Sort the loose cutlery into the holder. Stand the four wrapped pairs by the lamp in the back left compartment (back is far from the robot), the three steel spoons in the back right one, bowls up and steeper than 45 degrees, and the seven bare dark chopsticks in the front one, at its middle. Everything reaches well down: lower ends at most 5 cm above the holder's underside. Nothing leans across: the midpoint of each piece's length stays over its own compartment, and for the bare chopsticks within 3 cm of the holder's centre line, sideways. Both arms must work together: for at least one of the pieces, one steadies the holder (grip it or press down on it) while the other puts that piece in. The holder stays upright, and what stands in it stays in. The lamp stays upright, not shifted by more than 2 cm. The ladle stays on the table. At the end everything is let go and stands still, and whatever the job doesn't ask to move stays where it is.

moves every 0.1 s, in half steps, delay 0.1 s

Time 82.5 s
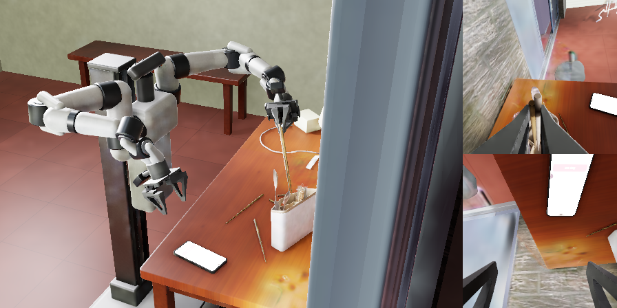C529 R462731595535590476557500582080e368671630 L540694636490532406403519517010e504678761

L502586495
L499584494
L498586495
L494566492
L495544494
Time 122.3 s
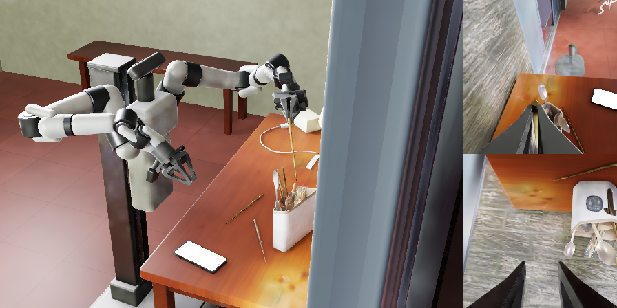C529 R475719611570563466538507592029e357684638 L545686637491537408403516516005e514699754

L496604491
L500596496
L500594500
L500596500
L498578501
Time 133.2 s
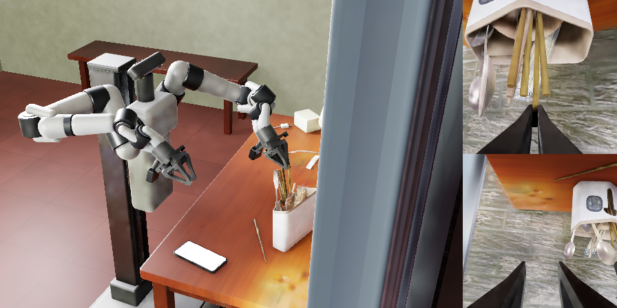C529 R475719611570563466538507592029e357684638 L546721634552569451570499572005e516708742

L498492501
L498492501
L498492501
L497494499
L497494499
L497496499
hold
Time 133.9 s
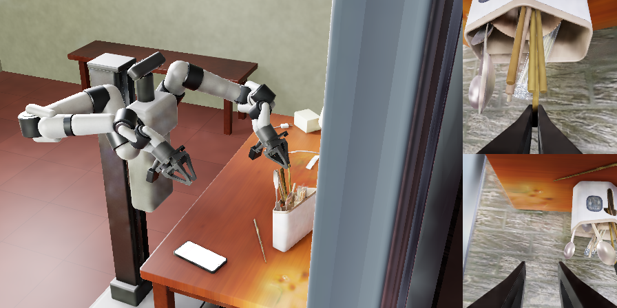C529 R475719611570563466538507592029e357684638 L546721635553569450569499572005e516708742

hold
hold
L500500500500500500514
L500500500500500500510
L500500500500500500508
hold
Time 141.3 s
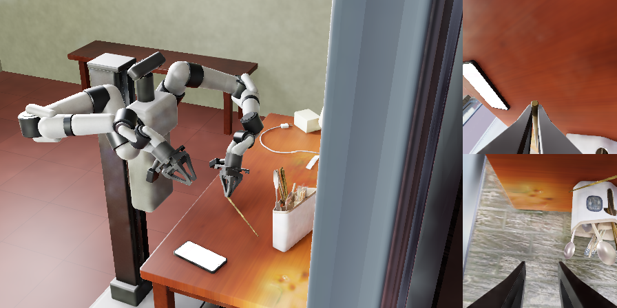C529 R475719611570563466538507592029e357684638 L497758653482587454576542550005e510705759

L441430511498460540495
L445428509501460541495
L459424505500462539495
L468422506498462540495
L489418505498460540495
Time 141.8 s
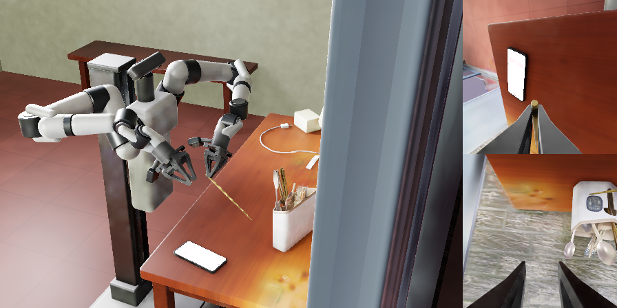C529 R475719611570563466538507592029e357684638 L484740654468577444532564570005e504695770

L503410503496460541495e462436532
L529408500496460541495e458432528
L540408502496460539495
L559412504498458538495
L562412507496458541495
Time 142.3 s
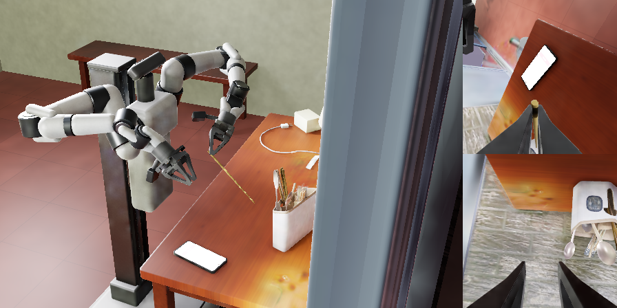C529 R475719611570563466538507592029e357684638 L488719655463562431478566572005e496682777

L572414509498458540495
L576418512498460540495e462460513
L584422515498460538495e468464508
L586426516498460540495
L598432500498462540495
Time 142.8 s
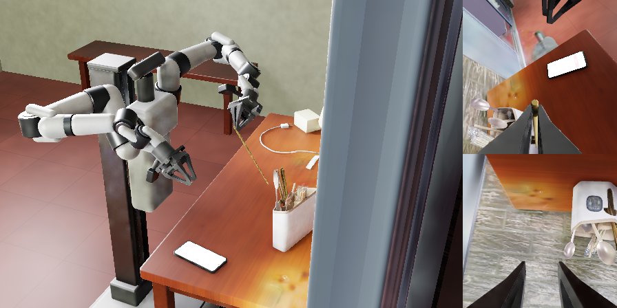C529 R475719611570563466538507592029e357684638 L509699658471548417430549553005e489674780

L613438484498462540495
L614446460497468537495
L609454445496472535495
L590466427496476530495
L568472412496480526495
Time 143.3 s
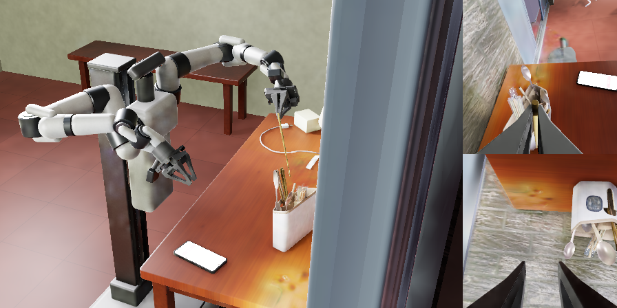C529 R475719611570563466538507592029e357684638 L542687653487540409404519522005e497675771

L510494401498492514495
L472510399e540526432
L468546433e528538465
L483574468
L501600493
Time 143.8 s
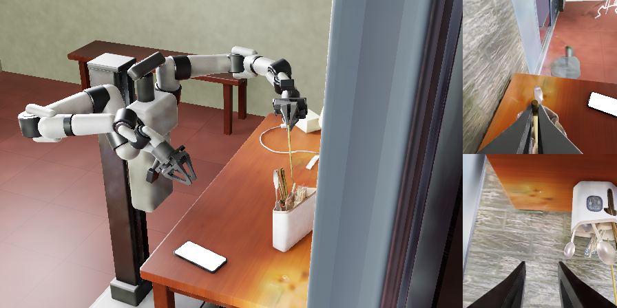C529 R475719611570563466538507592029e357684638 L545691633489538408402512517005e508681755

L505596498
L498586496
L498586495
L498568496
L498548495
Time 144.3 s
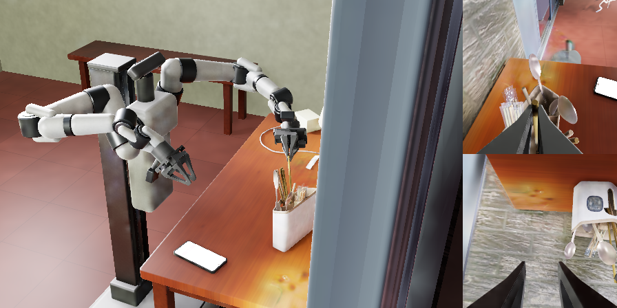C529 R475719611570563466538507592029e357684638 L546715633489539409402511516005e510691756

L498516495
L498498495
L496490495e503510501
L496490495e503510501
L495492494
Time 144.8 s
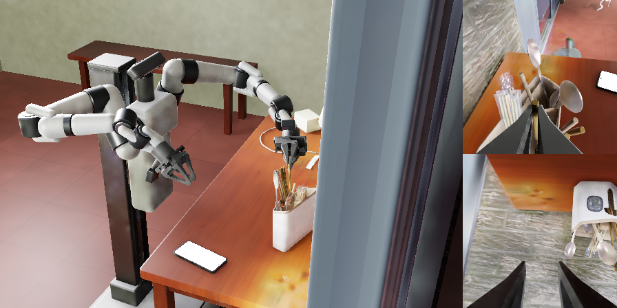C529 R475719611570563466538507592029e357684638 L547720633489539409402511516005e511694756

L496496495
L497496497
L497496497
L497498499
hold
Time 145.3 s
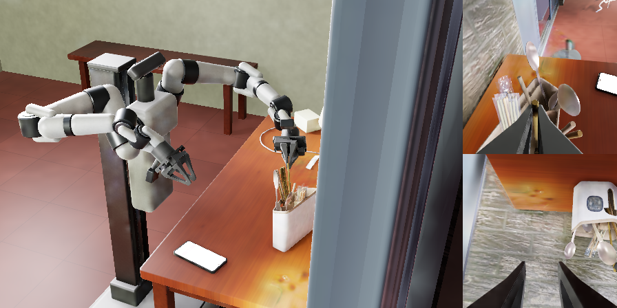C529 R475719611570563466538507592029e357684638 L546720633489538408402511516005e511695756

hold
hold
hold
L500500500500500500514
L500500500500500500510
L500500500500500500508
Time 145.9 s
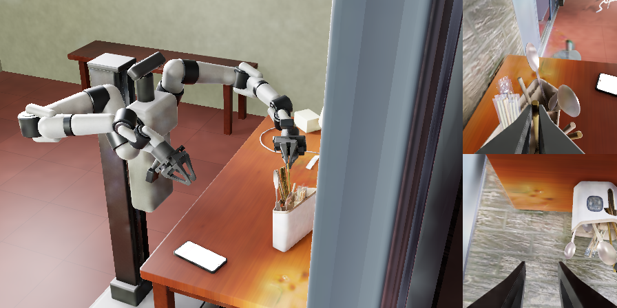C529 R475719611570563466538507592029e357684638 L546720633489538408402511516010e511695757

hold
hold
hold
L502486510
L503474521
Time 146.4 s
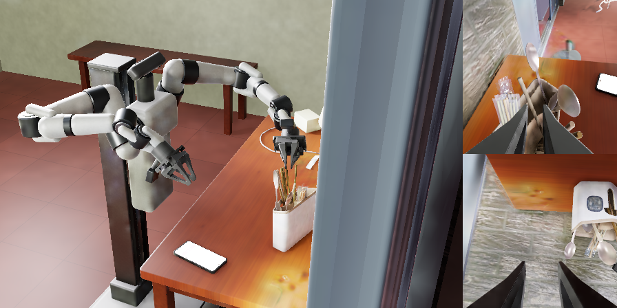C529 R475719611570563466538507592029e357684638 L546720633489538408402511516014e510694758

L505460559
L514452595
L522460615
L519474619
L510490590
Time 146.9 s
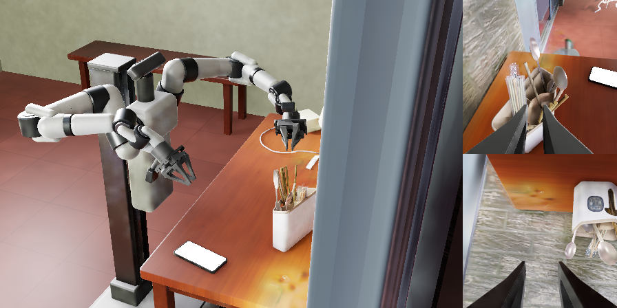C529 R474719610570563466539507592029e356684638 L548712651489538408402511516014e505688769

L508492560
L499496527
L493496508
L494496501
L496498502
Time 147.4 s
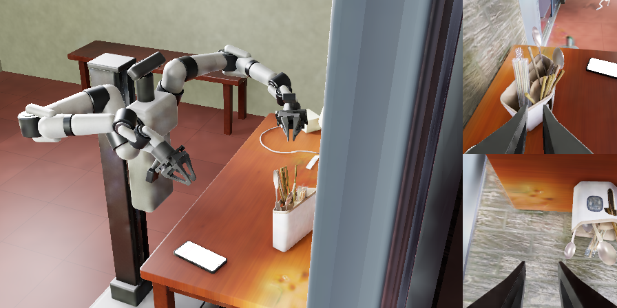C529 R475719611570563466538507592029e357684638 L550711661490539408402511515014e499685776

L496498502
hold
hold
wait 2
L504514494497500503500
L510528489496500506500
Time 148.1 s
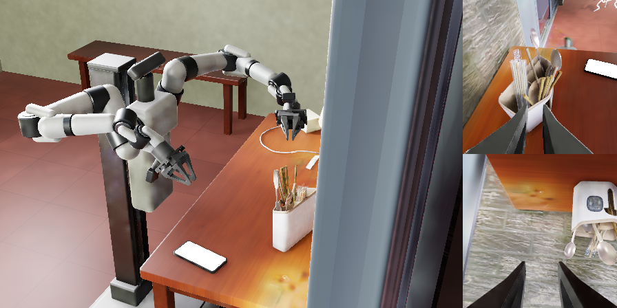C529 R475719611570563466538507592029e357684638 L549710661489538408402511516014e499686776

L524556476495500513510
L526574460492502517510
L513572450493502514507
L500554447497502508500
L495532450
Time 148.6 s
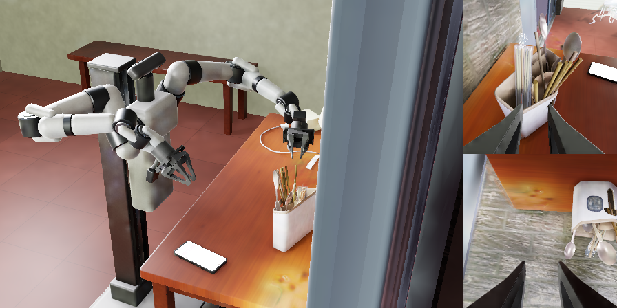C529 R475719611570563466538507592029e357684638 L554725655485532407401500516023e505695770

L495522450
L498518461
L498518470
L500512485500498500476
L501508493500498500476
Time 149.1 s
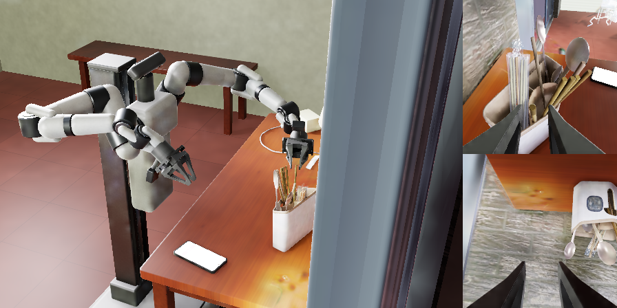C529 R475719611570563466538507592029e357684638 L553728646484531406402501517017e509700764

L503506497502498499489
L503506497502498499495
L503504497502498499495
L501504497502498499495
L502504499
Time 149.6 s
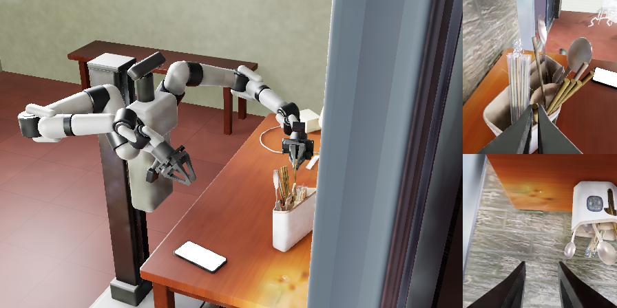C529 R475719611570563466538507592029e357684638 L553728645485530406401502517005e509700764

hold
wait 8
L501488506
L501472513
L501436522
L502408530
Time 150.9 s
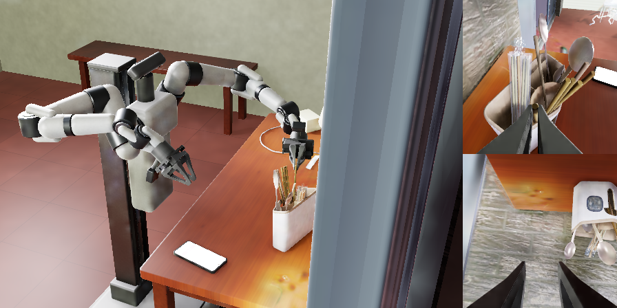C529 R475719611570563466538507592029e357684638 L553728646486532407401500515005e509699764

L501386532496504495495
L502382530494504496495
L491408495504502494495
L480430461516502491495
L469438435519504489495
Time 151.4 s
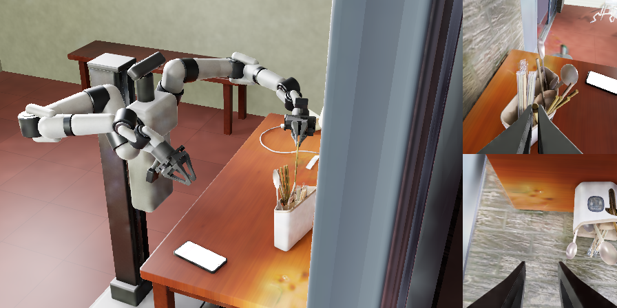C529 R475719611570563466538507592029e357684638 L554710652487538409401500514005e506689767

L465444426517504488495
L453458434511504486495e512482453
L443470442507504486495
L443488451503504488495
L449500455502504490495
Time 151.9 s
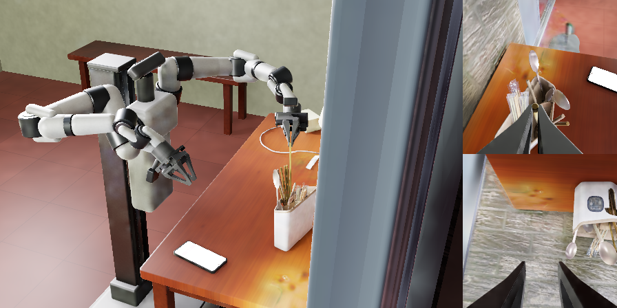C529 R475719611570563466538507592029e357684638 L546704638492553415401507514005e509684756

L468522468499504494495
L488540477
L502550484
L500554485
L500538485495502502495
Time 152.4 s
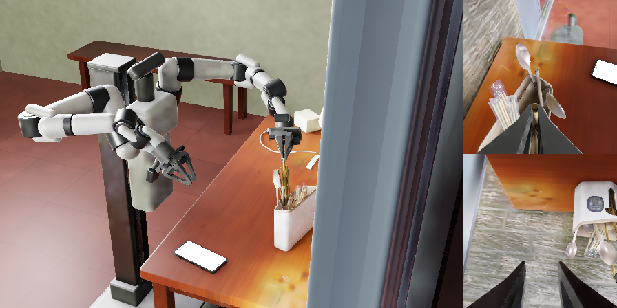C529 R475719611570563466538507592029e357684638 L543716633493556417402511515005e510687753

L500524485494502501495
L499502487494502501495
L494490492
L494482492
L494482492
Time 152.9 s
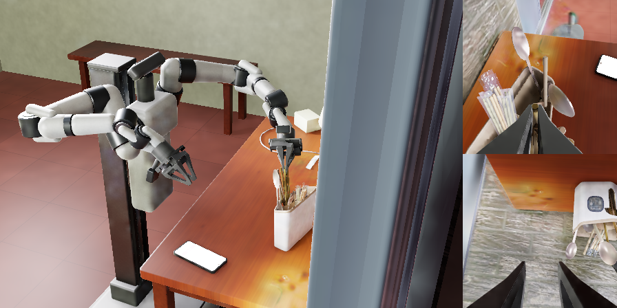C529 R475719611570563466538507592029e357684638 L543723631493555417402510515005e511691752

L495482494
L495482494
L495486494
L497492497
L497492497
L499492498
L499494498
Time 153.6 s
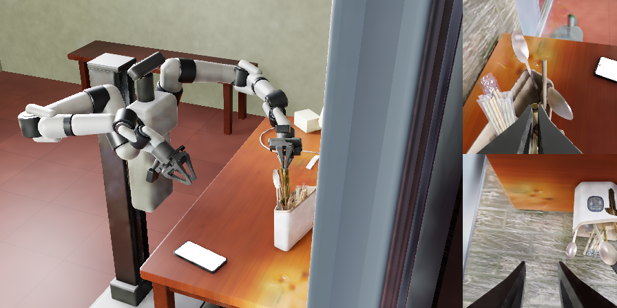C529 R475719611570563466538507592029e357684638 L543722631492554416402510515005e511691752

L499496498
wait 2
L500498500500500500514
L500498500500500500508
L500500500500500500506
hold
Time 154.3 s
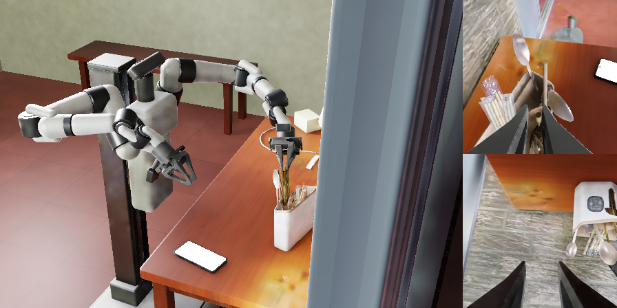C529 R475719611570563466538507592029e357684638 L543721631492554416402510515013e511691752

hold
hold
hold
hold
R517498499504498500500 L501486513
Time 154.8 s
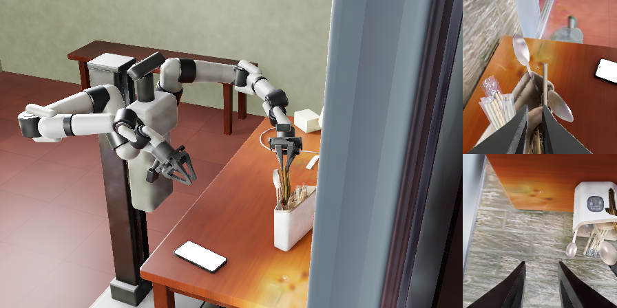C529 R475719611570563466538507592029e358683637 L543721631492554416402510515013e511690752

R534496498509494500500 L502470523
R576492494516488502500 L513454569
R608492495525480502500 L531444609
R633492497529476502500 L551458641
R641498499533474505500 L554470651
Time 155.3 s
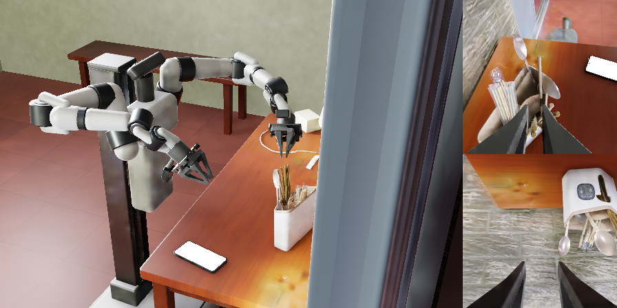C529 R491716608572566481530495595029e373671629 L544713643490553416402510518013e507686761

R646500501533472505495 L551478650
R644502502533474505495 L545478640
R626524519529478506500 L531488602
R612540534524480504500 L525494568
R570544543513486505500 L510498533e491504515
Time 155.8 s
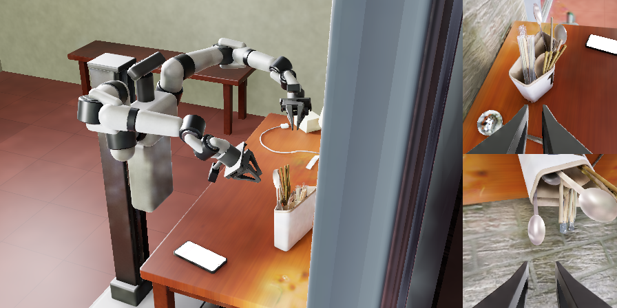C529 R526713607573567513511470595024e409663615 L555707675492554416402510516013e495679779

R538540535504496505500 L504502514
R512516517 L501508508
R505504506e501508493 L501506506
R502502504e499508492 L501506506
L501506506
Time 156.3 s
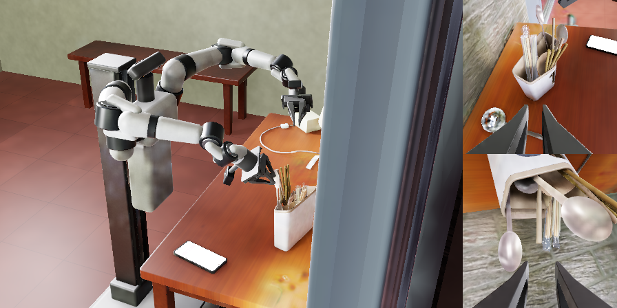C529 R535719614571567519507466594024e420666613 L556706677492552415402511516013e494680780

R497506499 L500504504
R496504502
hold
hold
hold
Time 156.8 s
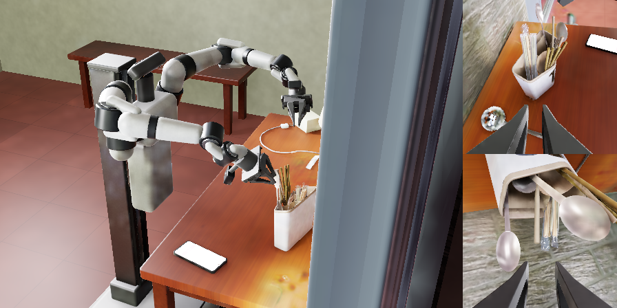C529 R534719614571567520507465594024e420667612 L556706677492553415402511516013e494680780

hold
R508514503
R513526505
R521540508
R530548513
R527546512
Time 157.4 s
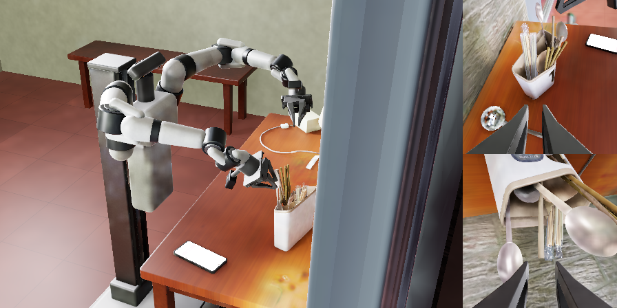C529 R537724615571568520507465594024e422668611 L556706678492553415402511516013e494680780

R521538508
R514516496501500497477
R507504492499500498477e504510494
R506498493499502498492
R504498498
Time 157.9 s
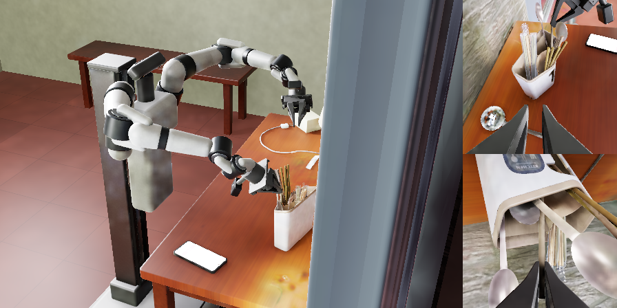C529 R540731617571568520507465594004e426672610 L556706678492553415402511516013e494680780

hold
hold
R501498497
R501498497
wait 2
R499484492
R499468487
R496438477
R494412468
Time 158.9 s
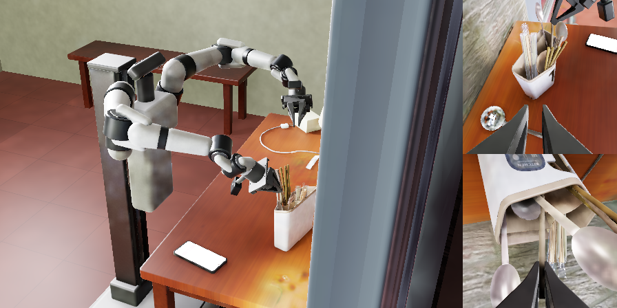C529 R539729616570569520507466594004e426671610 L556706678492553415402511516013e494680780

R511418484490500502497
R524442509484498509497
R540472535479494516497
R546486547478492519497
R546494554476492520497
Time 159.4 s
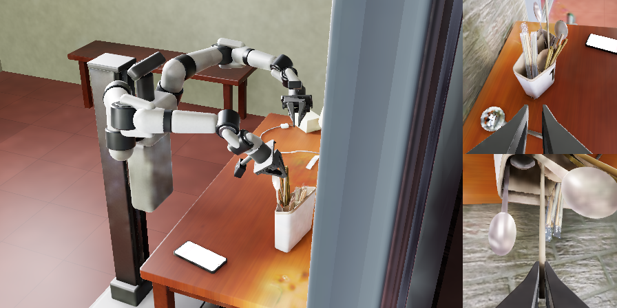C529 R543715614564576512509477597004e432666615 L555706677492553415402511516013e494680780

R544496555475494518497
R532520541483496512497
R518542529492496506497
R506548513e508520488
R500552504e503522483
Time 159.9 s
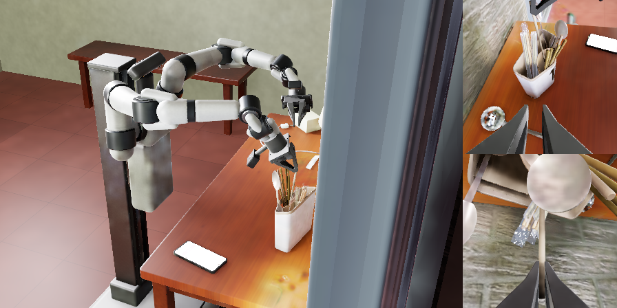C529 R551718623555583503507492599004e444666621 L556706677492553415402511516013e494680780

R499526503
R500506500
R503496501
R504496505
R502496505
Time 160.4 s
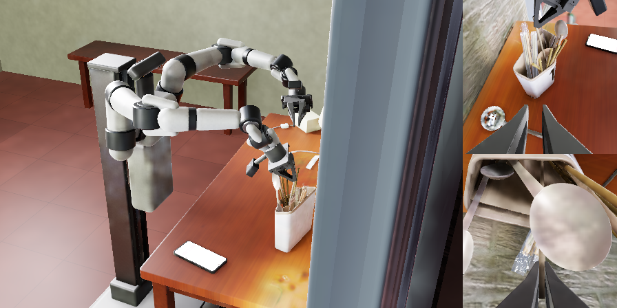C529 R550725623554584503508491599004e445669619 L556706677492553415402511516013e494680780

R502496504
R502496504
R502498504
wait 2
R500500500500500500514
R500500500500500500511
R500500500500500500508
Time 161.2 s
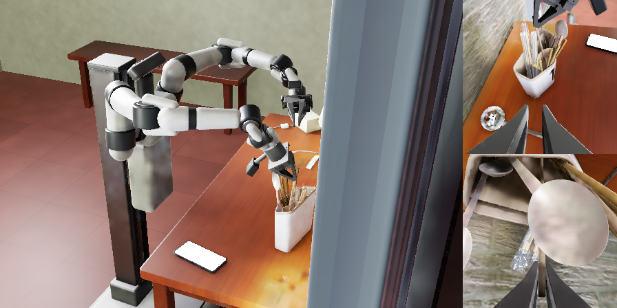C529 R551724623554584503507492599011e444668619 L556706677492553415402511516013e494680780

hold
hold
hold
R497480499
R493460499
R485442524485506496500
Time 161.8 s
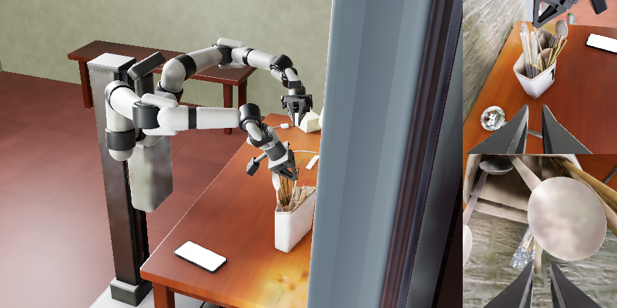C529 R550722624554584503507492599015e444667620 L556706677492553415402511516013e494680780

R479436547472514491500
R479456584457518487500
R480476597449524484500
R484512606453520488506
R495530601458516490506
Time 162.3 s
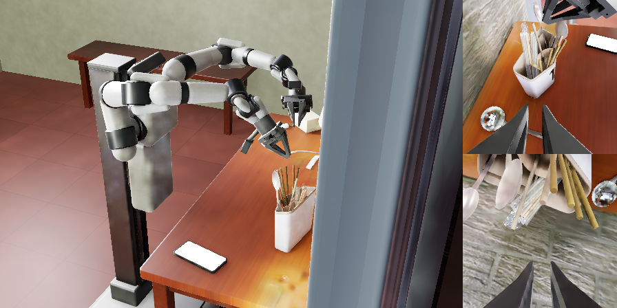C529 R546712639560572466525524594016e437656628 L556706677492553415402511516013e494680780

R504546566479508496500
R508548542
R508528507
R502514495
R504500494
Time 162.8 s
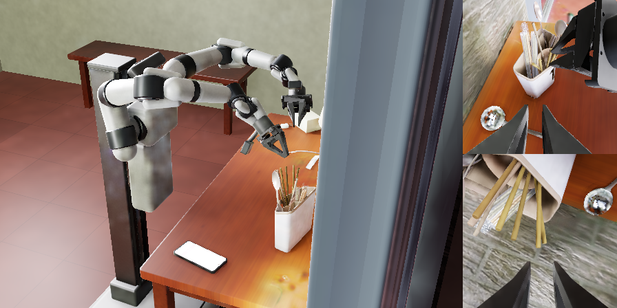C529 R547721652560565454529536589020e444655635 L556706678492553415402511516013e494680780

R504498494
R502500495
R502500495
R503500497
hold
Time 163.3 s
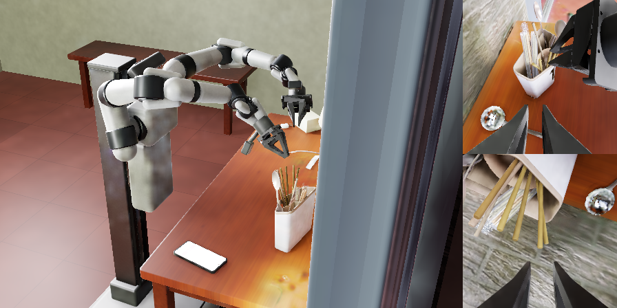C529 R547720651560565454530535589020e444655635 L556706678492553415402511516013e494680780

hold
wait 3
R506512493
R511522486
R519536478
R524542476500502500500
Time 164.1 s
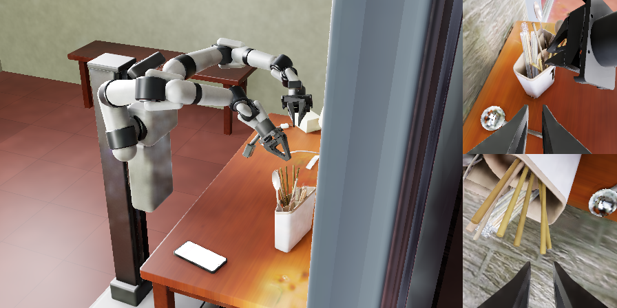C529 R549723649560565453531536588020e446657634 L556706678492553415402511516013e494680780

R521540479
R518534486
R510516493500498500480
R504504498500498500480
R501500502500500500494
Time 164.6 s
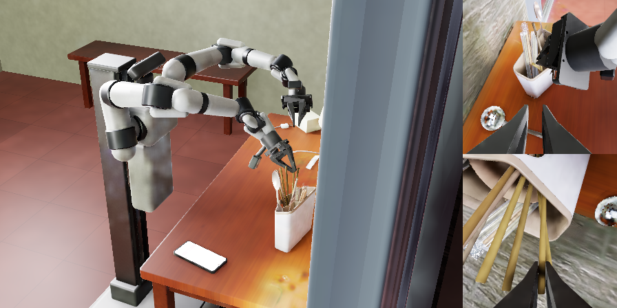C529 R553730645559565452531536588005e450661633 L556706678492553415402511516013e494680780

hold
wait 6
R498492501499500498497
R495484504501498497497
R491474509502498495497
R487464510501498493497
